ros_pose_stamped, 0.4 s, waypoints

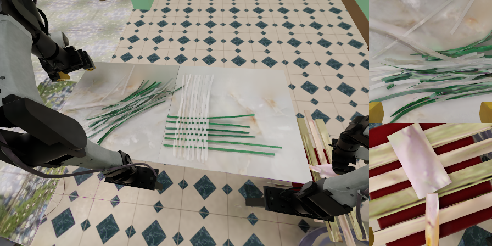R 203 -553 -59, -13 -46 -88, -97 24 2, 89. L 276 489 285, 36 25 -90, 57 -82 0, 70. Camera -55 36 619, 46 14 -88, 16 -98 -7
right_pose: {position: {x: 0.2026, y: -0.5528, z: -0.0590}, orientation: {x: 0.599, y: -0.763, z: 0.144, w: 0.196}}
right_gripper: {position: 0.0895}
left_pose: {position: {x: 0.2759, y: 0.4893, z: 0.2848}, orientation: {x: -0.930, y: -0.289, z: -0.216, w: 0.066}}
left_gripper: {position: 0.0703}

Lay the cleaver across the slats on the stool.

right_pose: {position: {x: 0.2049, y: -0.5546, z: 0.0173}, orientation: {x: 0.596, y: -0.764, z: 0.156, w: 0.195}}
right_gripper: {position: 0.0940}
left_pose: {position: {x: 0.2761, y: 0.4890, z: 0.2850}, orientation: {x: -0.930, y: -0.289, z: -0.216, w: 0.066}}
left_gripper: {position: 0.0701}
